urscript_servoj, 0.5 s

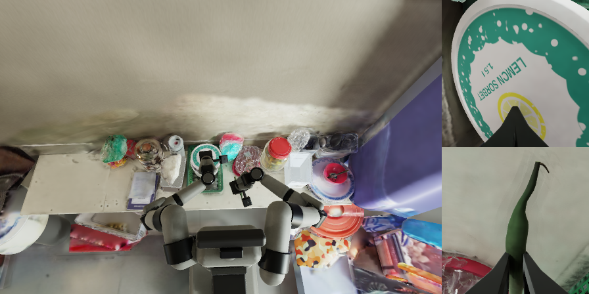R joints -18 46 -46 -119 -79 -56 -69, 337 -92 54, 16 -1 -99, -29 95 -5, 11. L joints -17 31 -53 -116 -66 62 -57, 493 80 117, 57 4 -82, -82 -7 -57, 0. Camera -90 35 1350, 46 -3 -89, -4 -100 1
servoj([-0.3073, 0.8083, -0.7962, -2.0769, -1.3767, -0.9797, -1.2002]) # right
rq_move(225) # right
servoj([-0.2923, 0.5405, -0.9286, -2.0204, -1.1508, 1.0763, -0.9954]) # left
rq_move(255) # left

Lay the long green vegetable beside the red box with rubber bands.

servoj([-0.2823, 0.7537, -0.7933, -2.0039, -1.4410, -1.0001, -1.1601]) # right
rq_move(227) # right
servoj([-0.2923, 0.5401, -0.9286, -2.0197, -1.1504, 1.0763, -0.9944]) # left
